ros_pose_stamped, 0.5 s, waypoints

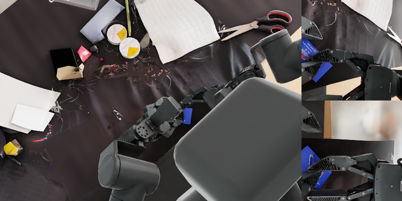R 168 -55 7, 2 84 -55, 100 3 8, 75. L 219 -60 16, 7 -66 -75, -100 -6 -3, 47. Camera 138 91 1028, 14 -11 -98, -60 -80 0
right_pose: {position: {x: 0.1683, y: -0.0551, z: 0.0072}, orientation: {x: -0.598, y: -0.645, z: -0.355, w: 0.317}}
right_gripper: {position: 0.0749}
left_pose: {position: {x: 0.2193, y: -0.0598, z: 0.0162}, orientation: {x: 0.677, y: -0.644, z: 0.270, w: 0.233}}
left_gripper: {position: 0.0468}

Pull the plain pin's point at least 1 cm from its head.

right_pose: {position: {x: 0.1675, y: -0.0595, z: 0.0032}, orientation: {x: -0.604, y: -0.644, z: -0.346, w: 0.317}}
right_gripper: {position: 0.0744}
left_pose: {position: {x: 0.2153, y: -0.0417, z: 0.0082}, orientation: {x: 0.745, y: -0.568, z: 0.286, w: 0.202}}
left_gripper: {position: 0.0454}
